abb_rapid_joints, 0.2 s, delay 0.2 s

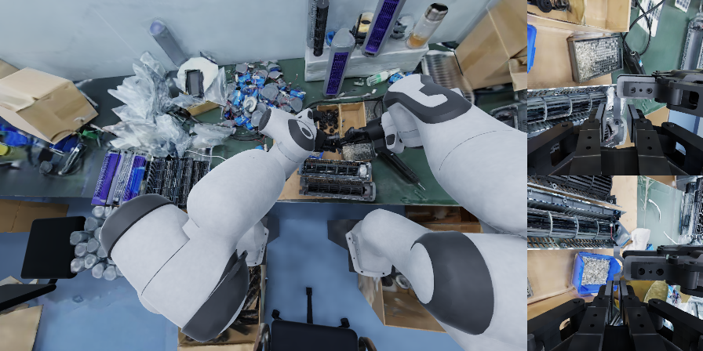R joints -29 -19 25 -158 62 115 89, 353 -135 201, 0 71 -70, 0 70 71, 6. L joints 5 -14 -44 -151 -87 138 -16, 324 -103 206, -1 -70 -71, 3 -71 70, 22. Camera 47 31 939, 22 18 -96, 4 -98 -17
T_ROB_R: MoveAbsJ [-28.6,-19.3,25.4,-158.0,62.1,115.1,88.7], vmax, fine, tool0;
T_ROB_R: g_MoveTo 6.0;
T_ROB_L: MoveAbsJ [5.2,-13.7,-44.4,-151.3,-86.5,137.9,-16.2], vmax, fine, tool0;
T_ROB_L: g_MoveTo 22.2;

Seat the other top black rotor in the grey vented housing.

T_ROB_R: MoveAbsJ [-28.5,-19.3,25.4,-158.0,62.1,115.3,88.6], vmax, fine, tool0;
T_ROB_R: g_MoveTo 0.0;
T_ROB_L: MoveAbsJ [5.1,-13.9,-44.4,-151.4,-86.7,137.9,-16.2], vmax, fine, tool0;
T_ROB_L: g_MoveTo 0.1;
